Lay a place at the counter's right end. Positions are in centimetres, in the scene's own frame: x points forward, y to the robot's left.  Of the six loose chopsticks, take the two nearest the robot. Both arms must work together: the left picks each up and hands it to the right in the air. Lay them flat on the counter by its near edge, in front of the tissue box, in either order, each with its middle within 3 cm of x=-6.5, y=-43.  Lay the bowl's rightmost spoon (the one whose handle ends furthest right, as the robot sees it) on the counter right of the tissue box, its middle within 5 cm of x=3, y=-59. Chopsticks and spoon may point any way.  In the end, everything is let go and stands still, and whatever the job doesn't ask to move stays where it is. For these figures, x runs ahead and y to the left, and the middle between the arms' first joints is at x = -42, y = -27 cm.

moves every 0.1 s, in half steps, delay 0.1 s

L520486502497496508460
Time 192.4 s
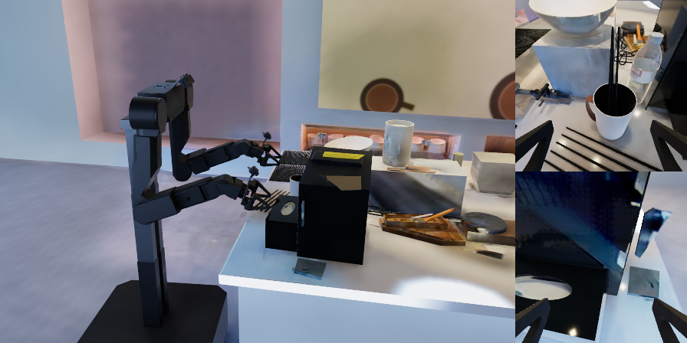C520 R515668640593536494493501400099e397678638 L528666753593535493492501400099e414678773

R496506502 L541470506494492517460
R498504502 L575434505488486517460
R498504502 L589426506484484522460
R498504502 L595430509484482524475
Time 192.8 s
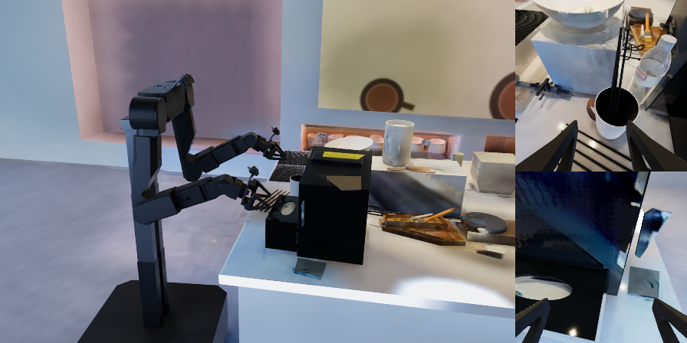C520 R515668640593536494493501400099e397678638 L538659753586551496499494400033e432676769

R498504502 L594438515485480528491
L585456510484484526500
L579470509486486523500
L563488510490488521500
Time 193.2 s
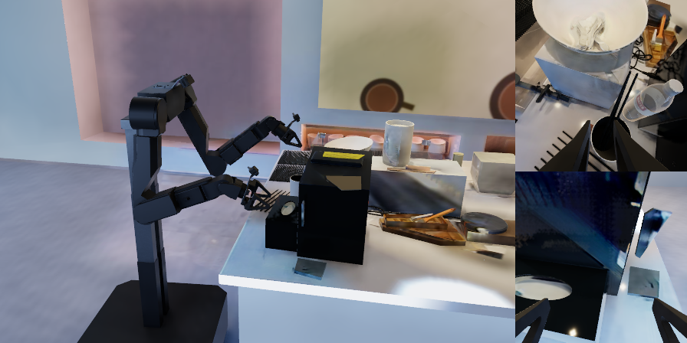C520 R515668640593536494493501400099e397678638 L553649755577563501512487402023e455669764

L565496508488488523500e576450497
L569496507488488525500e580440498
L567492508492490521500
L565500512492488521500
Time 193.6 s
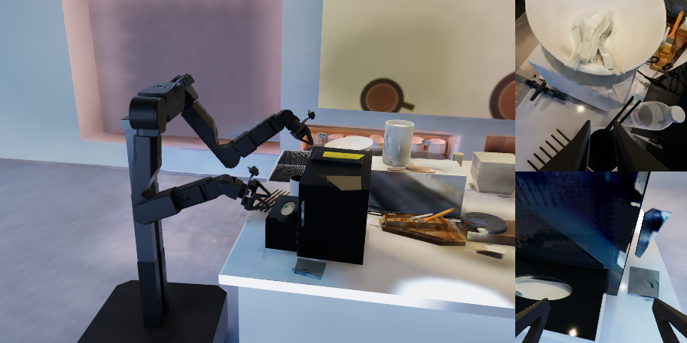C520 R515668640593536494493501400099e397678638 L567646756566575502523482404023e472657761

L565512510490488525500
L565516510488488525500
L541508506491494515500
L529514507493494513500
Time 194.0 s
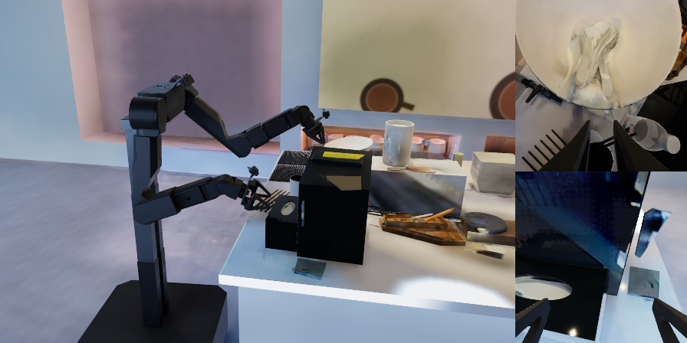C520 R515668640593536494493501400099e397678638 L578646757557582502531480407023e483646760

L527518507493494513500
L533512505493494515500
L529500505495494509500
L523502506495496509500
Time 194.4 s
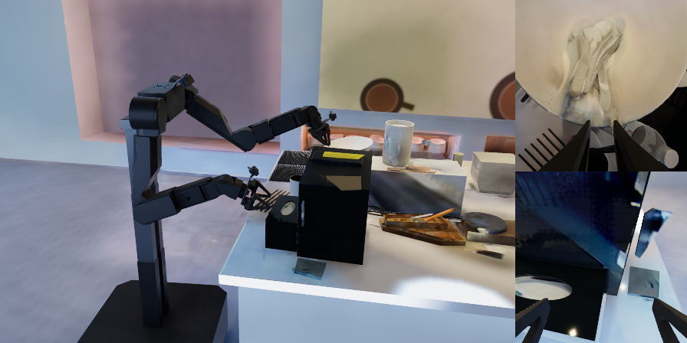C520 R515668640593536494493501400099e397678638 L584648757551586501536480409023e488639760

L515510507495496509500
L515508509495496507500
L515502509497496506500
L515502511497496506500
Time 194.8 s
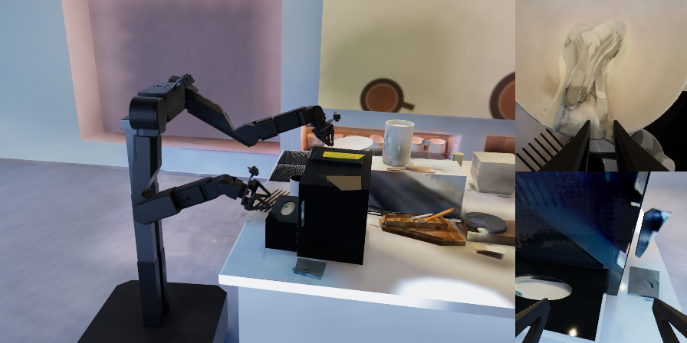C520 R515668640593536494493501400099e397678638 L587650757547589501538481410023e491634760

L513500511496496504500
L505502514496496504500
L501502512
L501500512
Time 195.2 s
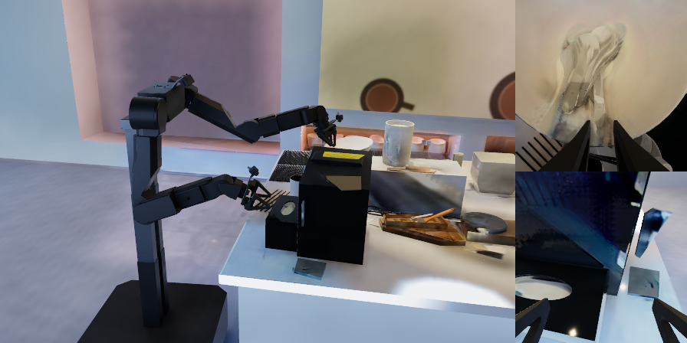C520 R515668640593536494493501400099e397678638 L588650757545590501539482410023e493631760

L501496512
L501494512
L501494510
L500496504
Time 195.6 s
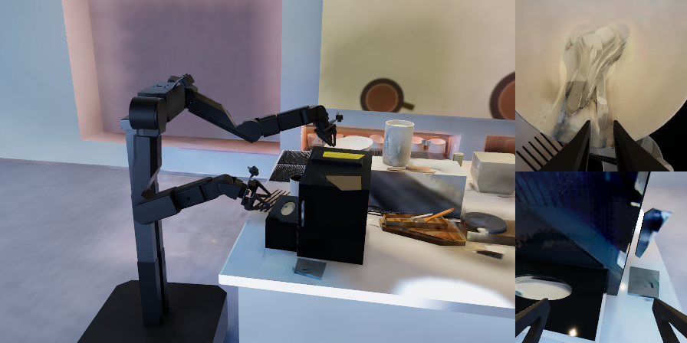C520 R515668640593536494493501400099e397678638 L589650758545590501540481410023e493631760

hold
hold
L508510499
L514520499
L512532497
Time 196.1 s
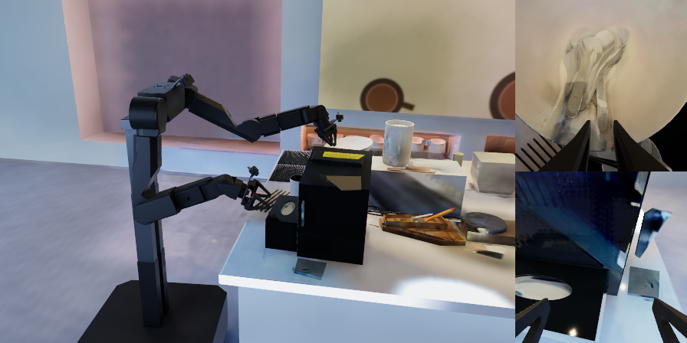C520 R515668640593536494493501400099e397678638 L590650758546589501540480411023e494630760

L510536499
L508534499
L504520500
L502514500
